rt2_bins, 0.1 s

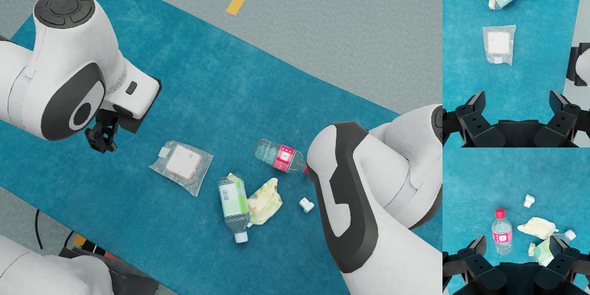R 436 -159 213, 1 23 -97, -100 1 -1, 85. L 318 246 295, -5 -1 -100, -100 -1 5, 85. Camera 127 -49 1023, 30 14 -94, 43 -91 0

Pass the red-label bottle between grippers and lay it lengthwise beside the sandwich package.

0 133 134 120 132 128 128 0 128 128 128 128 128 128 0
